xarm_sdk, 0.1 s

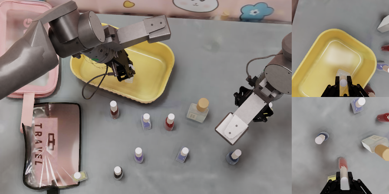R 403 -173 95, -8 7 -99, 64 77 0, 16. L 485 104 93, 12 -32 -94, -94 -35 0, 16. Camera 147 30 966, 30 3 -95, 10 -99 0
right.set_servo_cartesian([402.9, -172.6, 94.8, 179.7, -6.0, 140.2])
right.set_gripper_position(191)
left.set_servo_cartesian([484.9, 104.3, 92.8, -179.9, -20.2, -69.7])
left.set_gripper_position(189)

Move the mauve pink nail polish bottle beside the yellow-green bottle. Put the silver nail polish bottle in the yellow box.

right.set_servo_cartesian([403.0, -173.0, 84.8, 179.9, -5.8, 140.2])
right.set_gripper_position(61)
left.set_servo_cartesian([486.2, 104.3, 79.9, -179.7, -20.1, -69.7])
left.set_gripper_position(50)
